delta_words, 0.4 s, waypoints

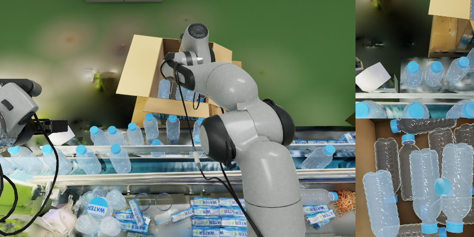R 25 928 768, -12 95 28, 95 19 -24, 89. L -329 562 296, 0 87 50, 100 0 0, 89. Camera 1068, 0 87 49, 100 0 0

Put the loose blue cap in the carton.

R left 2 up 40 near 44 tipnear 4 ccw 3 tipright 4 open 1
